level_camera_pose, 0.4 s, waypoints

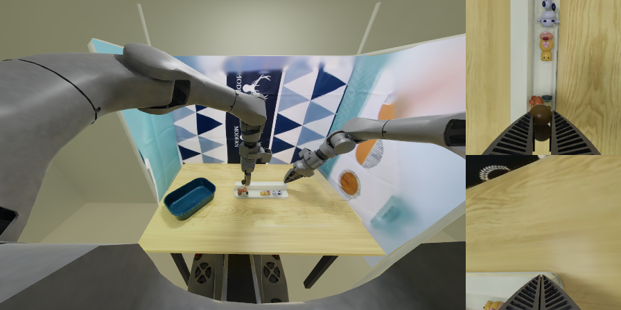R 305 515 577, -39 88 28, 91 41 -4, 0. L 71 464 514, 0 99 14, 2 14 -99, 22. Base. Camera 578, 0 51 86, 100 0 0
R576629394461588528591541496000 L518616379500599514502514401022 B500500500

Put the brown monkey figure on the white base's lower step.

R577629394462588527591541497000 L530628381500599514501514401014
